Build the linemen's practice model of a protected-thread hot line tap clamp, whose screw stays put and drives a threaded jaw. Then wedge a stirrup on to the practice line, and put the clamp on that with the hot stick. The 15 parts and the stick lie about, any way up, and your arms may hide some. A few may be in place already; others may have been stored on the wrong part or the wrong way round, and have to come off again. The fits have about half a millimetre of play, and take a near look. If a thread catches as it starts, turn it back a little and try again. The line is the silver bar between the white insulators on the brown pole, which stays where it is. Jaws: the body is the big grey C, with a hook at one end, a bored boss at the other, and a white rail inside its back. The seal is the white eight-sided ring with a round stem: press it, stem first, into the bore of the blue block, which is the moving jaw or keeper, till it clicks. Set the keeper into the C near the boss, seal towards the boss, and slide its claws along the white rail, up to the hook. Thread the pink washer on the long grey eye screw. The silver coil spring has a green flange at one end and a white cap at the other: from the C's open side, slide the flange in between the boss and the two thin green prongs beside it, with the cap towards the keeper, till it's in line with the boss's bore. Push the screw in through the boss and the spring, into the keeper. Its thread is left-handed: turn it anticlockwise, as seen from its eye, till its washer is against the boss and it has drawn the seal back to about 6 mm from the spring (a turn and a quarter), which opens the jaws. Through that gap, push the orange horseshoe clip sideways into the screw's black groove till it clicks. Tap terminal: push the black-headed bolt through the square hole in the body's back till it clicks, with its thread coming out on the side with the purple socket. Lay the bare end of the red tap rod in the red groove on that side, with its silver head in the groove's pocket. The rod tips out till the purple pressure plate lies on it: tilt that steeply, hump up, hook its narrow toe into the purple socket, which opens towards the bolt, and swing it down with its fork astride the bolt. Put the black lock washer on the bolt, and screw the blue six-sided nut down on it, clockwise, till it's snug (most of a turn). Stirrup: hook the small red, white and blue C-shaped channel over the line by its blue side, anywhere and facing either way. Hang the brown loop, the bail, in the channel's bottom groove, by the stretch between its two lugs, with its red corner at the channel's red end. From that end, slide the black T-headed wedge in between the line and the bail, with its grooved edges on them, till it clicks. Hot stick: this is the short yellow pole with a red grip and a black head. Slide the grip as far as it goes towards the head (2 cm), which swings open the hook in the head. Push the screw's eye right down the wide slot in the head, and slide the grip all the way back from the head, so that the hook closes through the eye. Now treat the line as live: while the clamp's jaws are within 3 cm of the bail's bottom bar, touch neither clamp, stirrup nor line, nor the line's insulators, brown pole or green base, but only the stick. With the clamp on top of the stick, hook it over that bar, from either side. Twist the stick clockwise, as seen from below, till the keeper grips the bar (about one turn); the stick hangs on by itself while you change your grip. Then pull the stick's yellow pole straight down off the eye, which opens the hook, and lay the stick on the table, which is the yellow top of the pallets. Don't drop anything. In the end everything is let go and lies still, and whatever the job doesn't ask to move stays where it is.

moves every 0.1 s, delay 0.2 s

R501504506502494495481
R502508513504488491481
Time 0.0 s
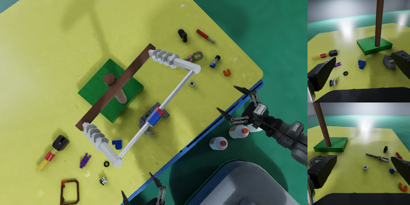C579 R554693295425524562563500577101e680673189 L478693227447523581584502554101e554669082

R505508520506487489466
R505509519506487489476
R505508519506487490474
R505509519506487489484
R505510519505487489491
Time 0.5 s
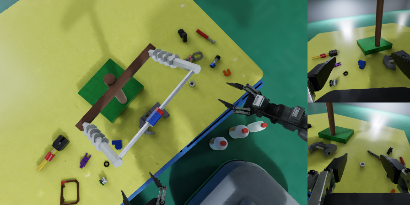C579 R555697301417532546544485589063e687672206 L478693227447523581584502554101e554669082

R504509520505487489500
R504510520506488489500
R504509520506488490500
R504510518505487489500e503480547
R505511519505487489500e501478547
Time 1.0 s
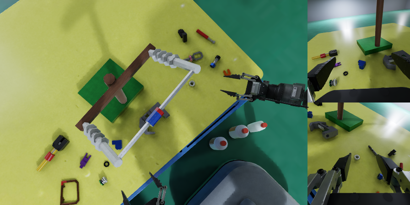C579 R557702309416545529517470594051e692665230 L478693227447523581584502554101e554669082

R504510518505486489500
R504512517505486489500
R504510519506487489500
R504511519505487489500
R504510519505487489500
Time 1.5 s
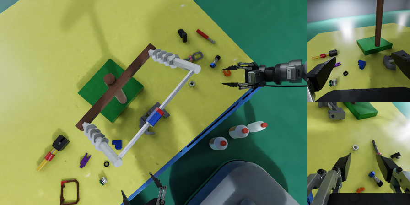C579 R559707317421560513485461591051e690655253 L478693227447523581584502554101e554669082

R504509520506487489500
R503509519506487490500
R503509519505487490500
R504509519505487489500
R502508519505488490500
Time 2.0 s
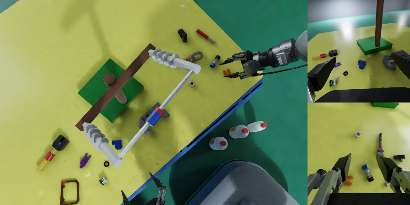C579 R561712325433574500455459579051e681650268 L478693227447523581584502554101e554669082

R501508518505488490500
R501509517505487490500
R500509517505487490500
R500509516504489491500
R499506510502493494500e484489515
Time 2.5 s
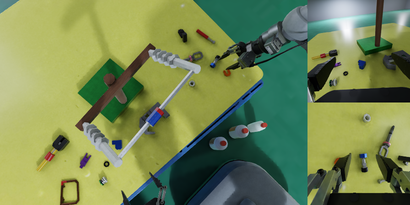C579 R564718333450586493430464561051e668651278 L478693227447523581584502554101e554669082

R498506506501496496500e492487512
R501508505502496496500
R500509504501497497500
R498508502501497498500
R498508503501497498500e495493506
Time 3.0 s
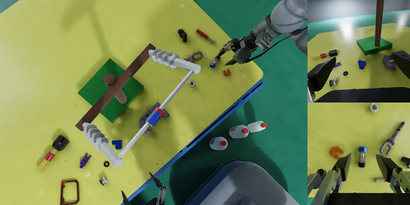C579 R563721337459591492420469551051e660649284 L478693227447523581584502554101e554669082

R498507502501497498500e495491507
R501506503501498498500
R501504503
R500502501
hold
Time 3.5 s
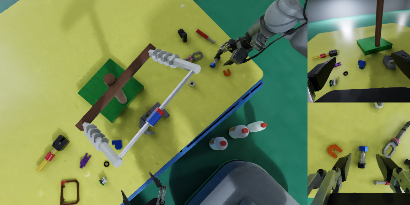C579 R563725338462592491417470547051e657647287 L478693227447523581584502554101e554669082

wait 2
R500499504500502493500
R502497509501504486500
R497493511501505486500
R499494511501505486500e472484515
R501496511501505485500e471480516
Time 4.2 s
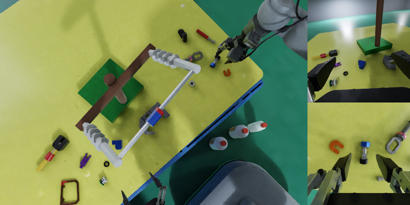C579 R564724340474596493416481551051e651647289 L478693227447523581584502554101e554669082

R503496512502504484500
R501498508501503491500
R500502504500502496500
R504506504500502496500e494486506
R500508502500501496500e492484507
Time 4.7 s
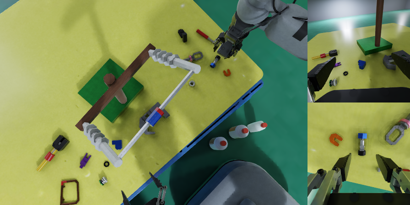C579 R564723345495600496417498556051e638641295 L478693227447523581584502554101e554669082

R504506505501501495500
R503507503501502496500
R501506502500501497500
R501503501e495492503
Re499491503
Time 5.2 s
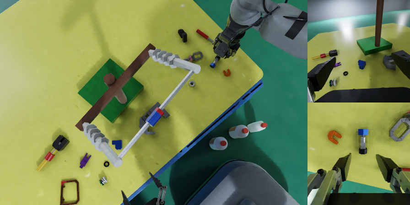C579 R565727346502600497419503558051e634637296 L478693227447523581584502554101e554669082

R503499502
R502500501
hold
hold
R501504500500500500485
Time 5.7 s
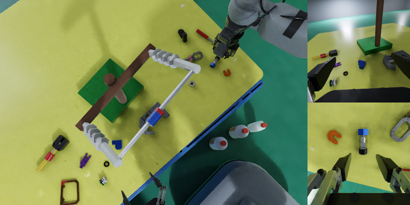C579 R565727346503600497419504558051e633636297 L478693227447523581584502554101e554669082

R501508500500500500485
R502511499500500500490
R501512498e499494502
R501508498e498490503
R504506502
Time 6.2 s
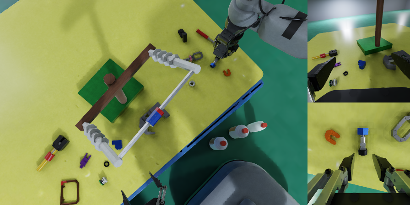C579 R564730346502600497419504558037e633636297 L478693227447523581584502554101e554669082

R503506502
R502508500
R500509498
R500509498e496494502
R501507499e496492503
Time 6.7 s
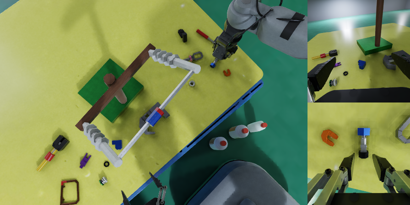C579 R565733346502600497419504558037e632634298 L478693227447523581584502554101e554669082

R503502502
hold
hold
hold
R499500500500500500463
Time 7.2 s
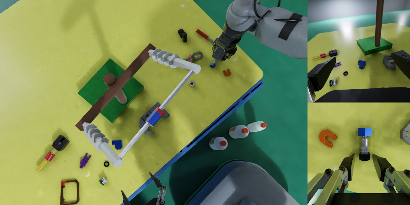C579 R565736346503600497419504558037e631633298 L478693227447523581584502554101e554669082

R499500500500500500463
R500500499500500500475
R500500500500500500482
R500500500500500500482
R500500500500500500482
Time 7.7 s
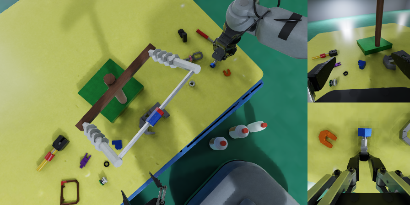C579 R565736346503600497419504558019e631633298 L478693227447523581584502554101e553669081

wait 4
R499487498 L503500502498504506490
R498474497 L506500505496509512490
R489472488501497505490 L507503505496509512482
R481478479501495508490 L505503504496508510487
R481483474500494508490e520488501 L505503504496507509492
R479486473500494509490e518488500 L504501504497507510488
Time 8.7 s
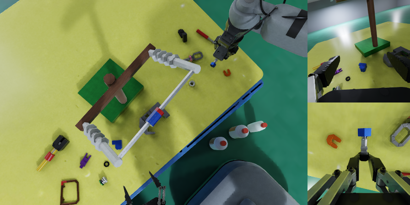C579 R563727343499600498418501557019e636630299 L479692228452519586587518545085e548666079

R482487474502494508490 L506502504497507510489
R483490473501494507490 L505502503497506509493
R481490471500494508490 L506501504497506509488
R480489471501494509490 L505501504497507510489
R481489472501494508490 L505501504497507510492
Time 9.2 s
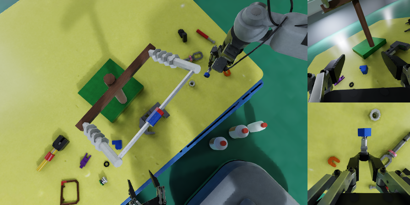C579 R552721330484599498413487548019e644626298 L482692230459516590587536533069e541663077

R481490471500494508490 L505502504496506510487
R480489471500495509490 L506502505497506510489
R482490473501495508490 L505501504497506510493
R481489472501494508490 L504502503497506510490
R480489472501494508490 L506500504497507511491
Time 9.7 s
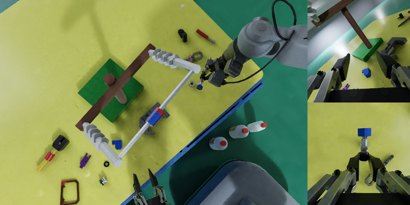C579 R542716316469595497412473540019e650626297 L484692232467514593582554521050e535661077

R482490473501495508490 L505502504497506510494
R482490473501495508490 L505501504497506510500
R482489472501494508490 L505501504497506511500
R481489473501494508490 L505501504497505510500
R481489473501495508490 L505501504497505510500
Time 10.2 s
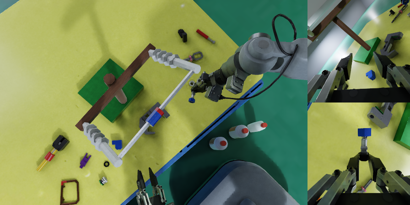C579 R531710302456590495414459531019e652627296 L486692234474514596571570509041e529659077

R481489473501495509490e502510497 L505501504497506511500
R482490473501494508490e502511497 L504500504497505510500
R482490472500494508490 L504501504497505510500
R479488470500494509490 L505500504498505511500
R481489472501494508490 L505500504498505511500
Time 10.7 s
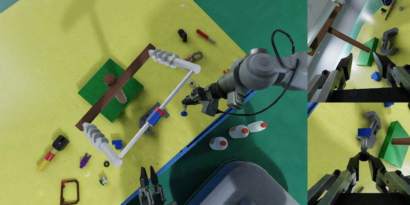C579 R521705289444582492418446522019e653630295 L489693236481515597556583499041e523657077

R481490472501494508490 L505501504497505511500
R479489471501494509490 L505501504497505511500
R481490472500495508490 L505501504498505511500
R490494483500497504490 L506501504497505513500
R498498495 L506501505496506516500
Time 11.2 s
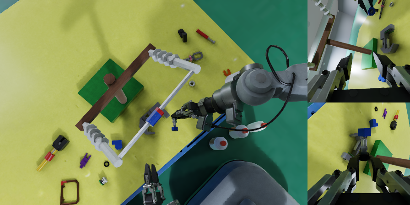C579 R511700275433573487426434513019e651633295 L491693237486515598537592491041e519656078

Re501505498 L508499506497506516500
Re501505498 L508499506497506516500
L508499506497506517500
L507499506497506517500
L508500506497506517500
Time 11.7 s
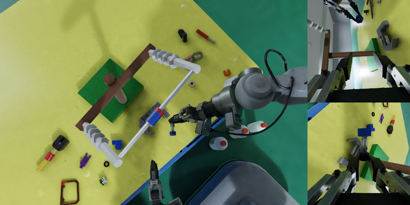C579 R509699273431571486427432512019e650635294 L494693240491518598507598482041e514654079

L508499506498506517500
L508499506498506516500
L508499506498505517500
L508499506498505517500
L509499506498505517500
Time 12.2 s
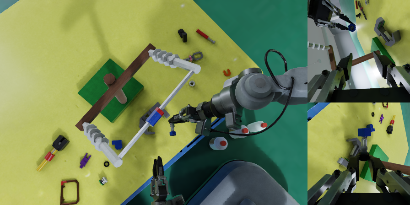C579 R509699273431571486427432512019e650635294 L497693243495521598473594478041e509653082

L507499506499505517500
L509499506499505517500
L508500506499504517500
L509499506499504516500
L508499506499504517500
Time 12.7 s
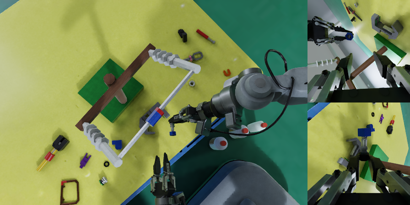C579 R509699273431571486427432512019e650635294 L500693245496523597442579479041e506653084

L508499506500505517500
L508499506500505516500
L508500506500504516500
L508500506500504517500
L509499506501504517500
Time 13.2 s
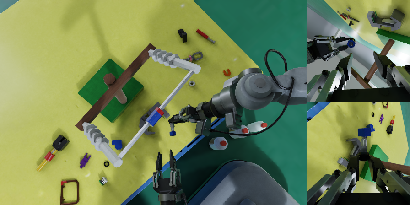C579 R509699273431571486427432512019e650635294 L504693248497523597419556484041e504654086

L508499506501504516500
L508500506501504516500
L505501503500503509500
L505501503500502508500
L505501504501503513500
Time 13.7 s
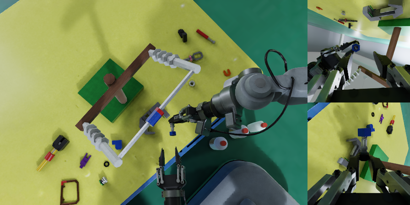C579 R509699273431571486427432512019e650635294 L507692251497521598405529491041e503656089

L505501503501503509500
L504502503500503509500
L506501504501504513500
L505501504501502510500
L502501502500500503500
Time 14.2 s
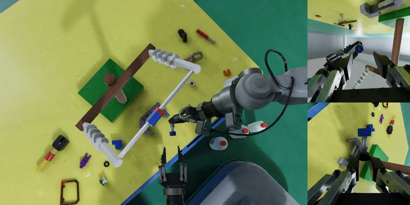C579 R509699273431571486427432512019e650635294 L509692252498519598401510497041e502657090

hold
hold
hold
L501501503500501507493
L502502505501503513493
L502502507501503514500
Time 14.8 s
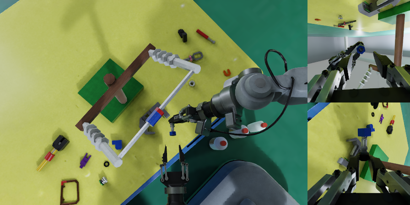C579 R509699273431571486427432512019e650635294 L510693253498518598400502498040e502658091

L501503507501502515500
L502503507501502515500
L502504506501502514500e486497511
L501503508500501508500e483496513
L501503509
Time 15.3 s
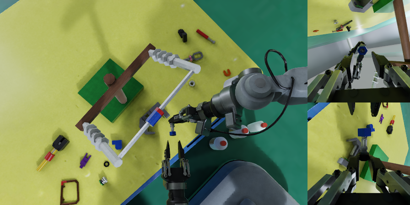C579 R509699273431571486427432512019e650635294 L511693257498515599403475502035e501661095

L500502509
L500503508
L500503505e488496509
L500502505e485493510
L501502506
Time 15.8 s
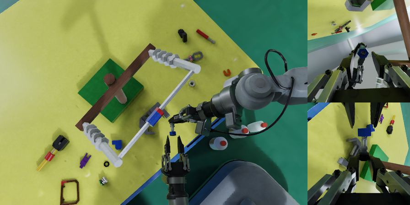C579 R509699273431571486427432512019e650635294 L511694261497515599404471502035e497661099

L501502505
L500502503
Le494496503
Le494496503
hold
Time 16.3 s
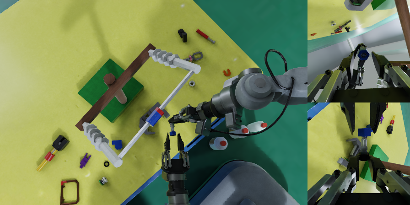C579 R509699273431571486427432512019e650635294 L511694263498515599405470502035e494660102

hold
L499501499
L499501499501501500500
hold
L499502499e495496502
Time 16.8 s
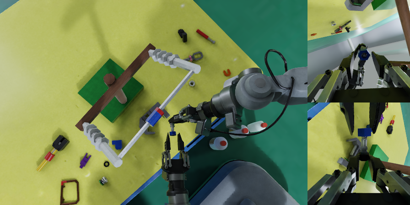C579 R509699273431571486427432512019e650635294 L511694263498515599405470503035e492659103

Le495496502
hold
L500501500500500499466
L500501500500500499466
L501501500500500500478
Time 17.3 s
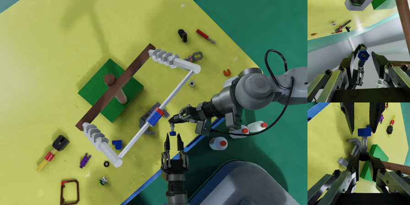C579 R509699273431571486427432512019e650635294 L511694263499515599405470503029e491658103

L501500500500500500478
L501500500500500500478
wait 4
L501501499500499492490
L501500499500498484490
L500500499500495467490
L500500500501493452490
L500500500502493448490
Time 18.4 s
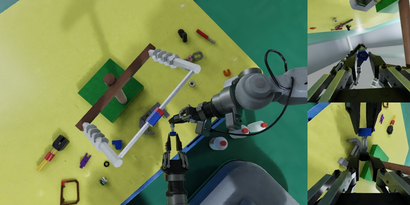C579 R509699272431571485427432512019e650635294 L511695263498515599400491500023e492659103

L500500500501492448490
L500500499501492448490
L500500499502492447490
L500500498501495463490
L500500498500497479490
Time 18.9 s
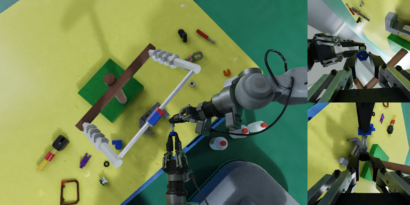C579 R509699273432572486427433512019e650635294 L511695262498515599439578487023e498663100

L500500499501495467490
L501500499502493451490
L501500499501493447490
L500500499501493447490
L500500500501492448490
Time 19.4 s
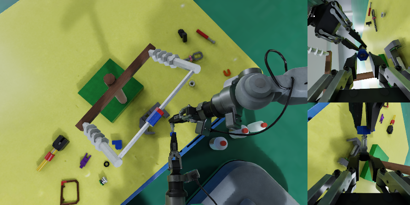C579 R509699273431571486427432512019e650635294 L511695262498514599510599486023e506668098

L501500500501492448490
L501500498501494463490
L500500497501497478490
L500500498501496467490
L500500499501493452490
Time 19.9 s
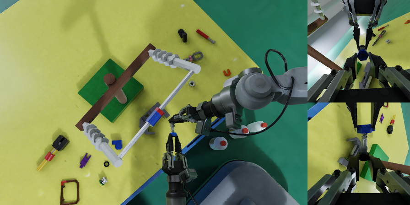C579 R509699273431571486427432512019e650635294 L511695262498514599582557494023e518674097

L500500500501492447490
L500500499501492447490
L500500499501492448490
L500500499501492447490
L500500497501495466490
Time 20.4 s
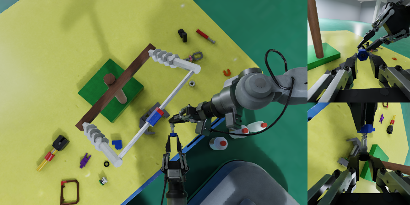C579 R509699273431571486427432512019e650635294 L511695261498514599595471507023e532680098

L500500496500498486490
L500500497500499495490
hold
Le496498498
Le495498498
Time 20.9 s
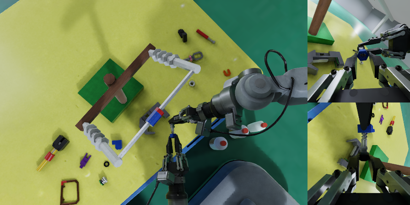C579 R509699272431571485427432511019e650635294 L511694261497514599574434512023e543683100

hold
hold
hold
L500500500500497478490
L500500500501494456490
L499500499501493451490
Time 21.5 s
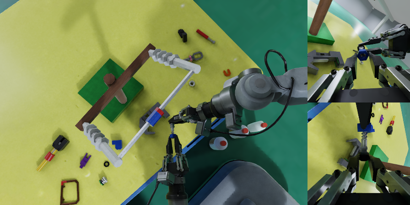C579 R509699272431571485427432512019e650635294 L511694261497514599569429512023e544683100

L499500499501493451490e527505511
L499500498501492451490e518502508
L499500498501492452490
L499501499501492452490
L499501499501493451490e509502506
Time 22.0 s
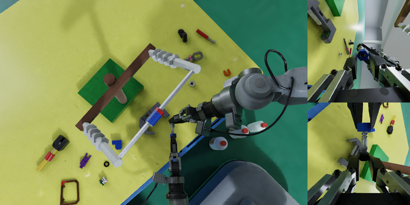C579 R509699272431571485427432512019e650635294 L511694261498515599483403514023e557686106

L499501497500495465490e492498494
L500501495499498481490
L500499497500499492490
L497500498e496499495
L496501498e495499496
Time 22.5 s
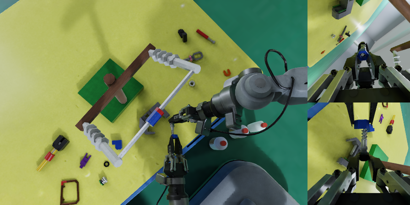C579 R509699273431571486427432512019e650635294 L512694260499515599427432510023e561687108

hold
hold
hold
R511506508502500495490 L497500492499500500490
R521512518504501490490 L496501484497500501490
R523512523505502490490 L493501481496500501490e484489477
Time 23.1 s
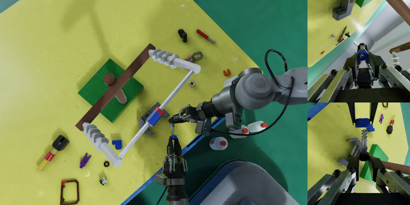C579 R510699273432572486426433511019e650635294 L512694259499515599426433509023e560686106

R524513525505502490490 L490504484493501501490e474492481
R526515525505502489490 L488508487489503503490
R525514524505502489490 L486506490489503503490
R525514524505502489490 L482504492489502504490
R526514525505502489490 L482505492489502503490e482504508
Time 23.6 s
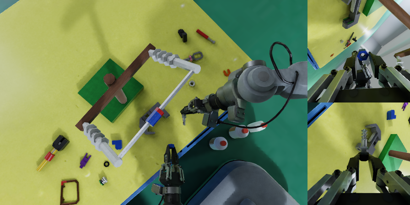C579 R522706283447585493415448508019e651632295 L509698251502528596428434521023e551683100

R525513524505502489490e499501500 L483504492490502503490e486505510
R525513524505502489490e498503500 L482505492489502503490
R524514523504502489490 L482506492488502504490
R523514522504502490490 L481505494490502504490
R523513523505501489490 L484506494490503503490e479504514
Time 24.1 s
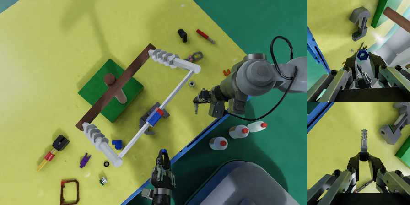C579 R536712294466594502406466506019e650631296 L502702247505549587432438539023e541684103

R525514523505501488490 L484509493488503503490e479504516
R524513522505502490490 L482506494489501503490
R525514522505502489490 L482506494489502503490
R526516522505501488490 L485509493489503502490
R523515522504501489490 L483508493489502503490
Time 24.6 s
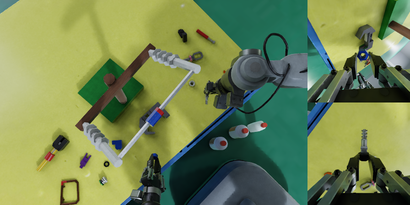C579 R548719305485598511401484506019e647630297 L495707243506566575437444554023e528684108

R521521519504502491490e490493504 L484509493488502503490
R518527517504502492490e488495504 L484509493488503503490e457483507
R517526513503501493490 L485508494489503502490e458479503
R509514508502501496490 L482511491486503503490
R504505503 L480513489484504503490
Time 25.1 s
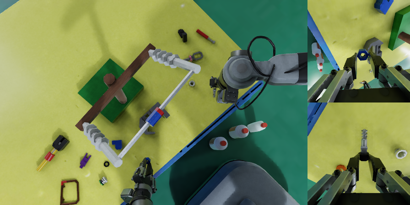C579 R558729313502598518400501507019e642628298 L488711239507580559443455568023e510679113

Re497491503 L477513490483504504490e456474519
R501501501e497489503 L476513490483504504490e456471519
R501500502 L477513488482504504490
L478514489482504504490
L478514489483504504490
